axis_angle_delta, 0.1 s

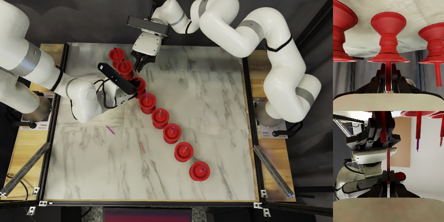R 124 68 184, -94 33 -2, -33 -94 5, 4. L 102 82 96, 67 -58 -47, 65 76 0, 11. Camera -341 -27 947, 35 -3 -94, 1 -100 3

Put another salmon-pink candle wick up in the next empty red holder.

right position: -0.9 0.9 -0.4; rotation: 0.98 0.13 0.16 3.1; gripper: 0.1
left position: 0.0 0.0 0.0; gripper: 0.8
